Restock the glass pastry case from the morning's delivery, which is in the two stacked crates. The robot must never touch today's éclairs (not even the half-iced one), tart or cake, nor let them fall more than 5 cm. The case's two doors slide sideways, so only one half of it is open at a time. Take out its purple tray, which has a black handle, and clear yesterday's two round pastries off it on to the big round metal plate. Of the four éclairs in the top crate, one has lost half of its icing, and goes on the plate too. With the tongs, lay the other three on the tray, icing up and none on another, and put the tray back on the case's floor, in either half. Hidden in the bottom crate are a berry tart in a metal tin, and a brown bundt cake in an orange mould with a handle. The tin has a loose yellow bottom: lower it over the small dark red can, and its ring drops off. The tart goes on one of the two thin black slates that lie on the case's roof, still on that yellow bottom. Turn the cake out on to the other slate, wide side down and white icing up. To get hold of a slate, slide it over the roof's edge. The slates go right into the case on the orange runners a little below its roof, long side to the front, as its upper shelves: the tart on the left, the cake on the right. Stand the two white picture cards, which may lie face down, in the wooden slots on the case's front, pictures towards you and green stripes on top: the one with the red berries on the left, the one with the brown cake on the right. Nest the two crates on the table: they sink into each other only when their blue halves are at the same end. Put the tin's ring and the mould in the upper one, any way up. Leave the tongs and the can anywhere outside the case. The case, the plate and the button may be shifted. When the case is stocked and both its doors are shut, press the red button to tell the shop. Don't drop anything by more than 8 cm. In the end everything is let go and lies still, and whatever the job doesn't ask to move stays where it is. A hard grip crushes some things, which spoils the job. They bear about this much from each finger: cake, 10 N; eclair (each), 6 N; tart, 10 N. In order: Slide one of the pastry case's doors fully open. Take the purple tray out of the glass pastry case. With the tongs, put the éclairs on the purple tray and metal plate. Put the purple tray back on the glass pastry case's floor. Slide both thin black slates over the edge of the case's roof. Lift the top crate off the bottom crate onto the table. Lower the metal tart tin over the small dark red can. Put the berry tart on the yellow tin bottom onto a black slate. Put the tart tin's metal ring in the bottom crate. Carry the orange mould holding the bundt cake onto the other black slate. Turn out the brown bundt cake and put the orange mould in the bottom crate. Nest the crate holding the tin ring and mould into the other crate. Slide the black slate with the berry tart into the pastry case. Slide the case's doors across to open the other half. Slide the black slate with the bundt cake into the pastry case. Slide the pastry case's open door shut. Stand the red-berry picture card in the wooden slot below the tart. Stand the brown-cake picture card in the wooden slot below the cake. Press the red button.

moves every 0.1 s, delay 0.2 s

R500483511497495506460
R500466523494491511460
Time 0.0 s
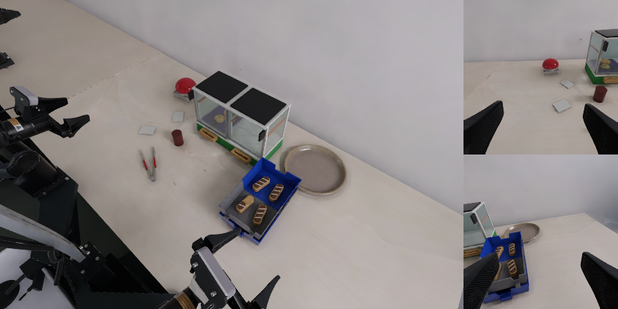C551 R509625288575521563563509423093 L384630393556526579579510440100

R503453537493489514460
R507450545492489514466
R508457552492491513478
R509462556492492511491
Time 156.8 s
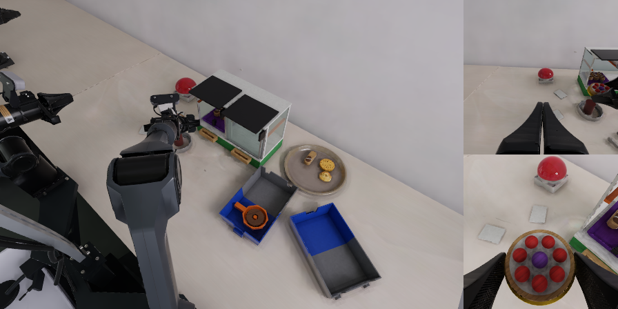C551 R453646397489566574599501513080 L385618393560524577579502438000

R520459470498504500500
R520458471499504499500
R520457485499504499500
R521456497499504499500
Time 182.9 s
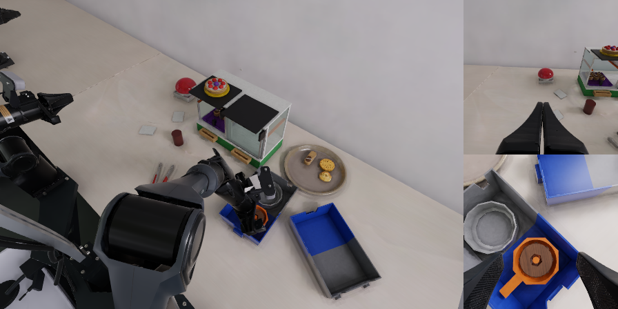C551 R516662326547588505512499401085 L385619393560524577579502438000

R499515504501500501494
R499515503
R498511503
R498511503
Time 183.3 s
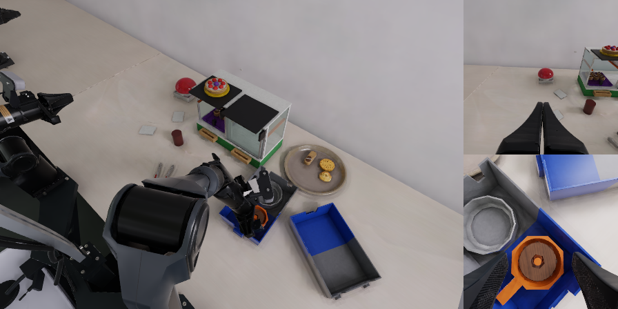C551 R515666326547588506512500401078 L385619393560524577579502438000

R498512503
R498513502
R498512502
R498509502
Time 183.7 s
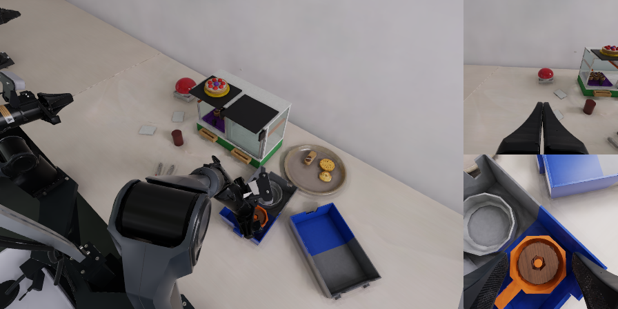C551 R515669326547588506512500401078 L385619393560524577579502438000

R498507503
R498506502
R498505502
R498505502
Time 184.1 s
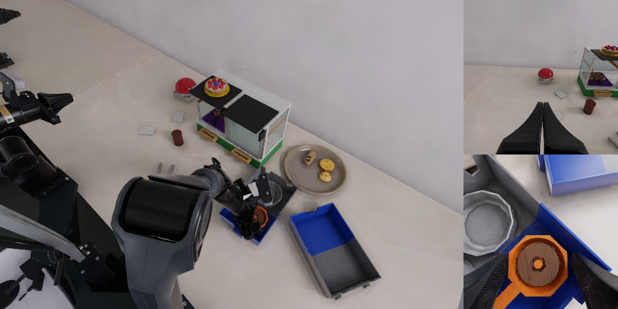C551 R515670326547588506512500401078 L385619393560524577579502438000

R498505502
R498504502
R499502501
hold
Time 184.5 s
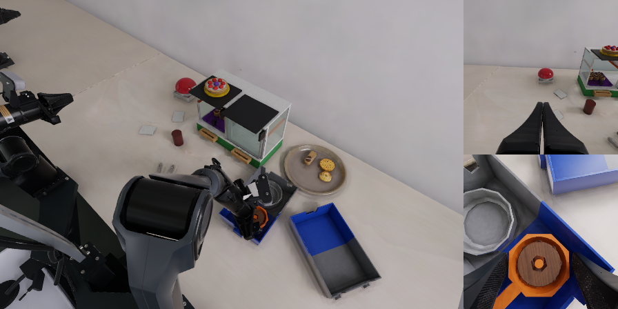C551 R515671327546588506513500401078 L385619393560524577579502438000

hold
R500500500500500500495
R500500500500500500495
R500500500500500500492
